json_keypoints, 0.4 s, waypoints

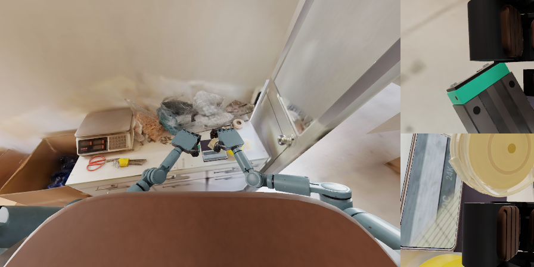R 486 -84 133, 3 30 -95, -100 9 -1, 59, tips -67 -67 111, -88 -140 119, -64 -151 116, -14 -82 62, 5 -92 53. L 472 38 108, -1 3 -100, 100 -8 -1, 41, tips -71 77 105, -81 137 115, -53 135 111, -12 83 61, 8 92 53. Base. Camera 59 2 741, 64 0 -77, 0 -100 0
{"right": {"points": [482.3, -120.7, 247.6, 525.7, -87.8, 133.7, 446.8, -80.8, 133.1], "thumb": [-67.3, -66.8, 111.2], "index": [-87.6, -139.6, 118.8], "middle": [-64.0, -150.6, 116.1], "ring": [-14.1, -81.6, 61.7], "little": [5.5, -92.0, 52.8]}, "left": {"points": [472.7, 34.9, 227.5, 502.6, 35.7, 107.3, 441.4, 40.6, 107.8], "thumb": [-70.9, 77.0, 105.0], "index": [-81.1, 136.5, 114.7], "middle": [-52.8, 135.1, 110.7], "ring": [-12.1, 82.6, 61.3], "little": [8.3, 91.8, 53.1]}, "base": [0.0, 0.0, 0.000]}

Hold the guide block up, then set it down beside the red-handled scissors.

{"right": {"points": [479.3, -115.2, 255.2, 508.0, -79.8, 141.4, 458.2, -75.4, 141.2], "thumb": [-67.5, -66.8, 111.3], "index": [-87.8, -140.0, 118.8], "middle": [-64.0, -150.7, 116.1]}, "left": {"points": [480.9, 37.4, 249.9, 497.3, 36.3, 129.8, 462.6, 40.1, 130.1], "thumb": [-71.1, 77.0, 105.0], "index": [-81.2, 136.8, 114.8], "middle": [-52.7, 135.0, 110.6], "ring": [-12.1, 82.4, 61.0], "little": [8.3, 91.7, 52.8]}}
